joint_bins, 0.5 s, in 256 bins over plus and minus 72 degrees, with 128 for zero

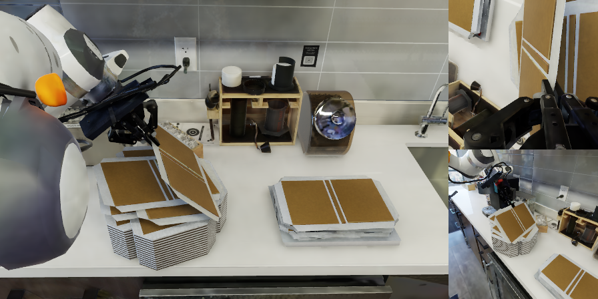R joints -137 4 144 -118 -38 117 1, 575 -47 259, 16 -50 -85, -34 78 -52, 5. Camera -106 -212 777, 79 1 -62, 3 -100 2

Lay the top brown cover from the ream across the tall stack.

131 122 132 116 120 138 148 0
